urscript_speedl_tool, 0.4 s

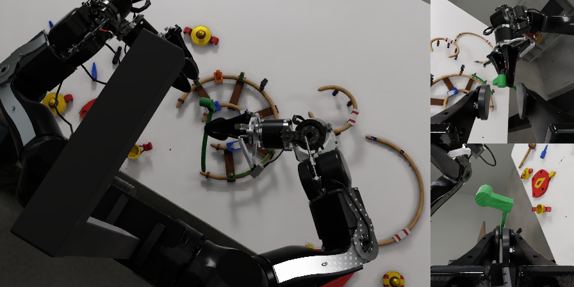R -9 967 235, -96 28 2, 28 94 20, 3. L -49 907 317, 70 40 -60, -36 -53 -77, 38. Camera 1193, 0 98 21, 100 0 0

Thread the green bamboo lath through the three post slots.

speedl(in_tool([0.001, -0.001, 0.000, 0.00, -0.02, -0.01]), a=5) # right
rq_move(255) # right
speedl(in_tool([-0.008, -0.004, 0.000, 0.03, -0.04, 0.01]), a=5) # left
rq_move(136) # left
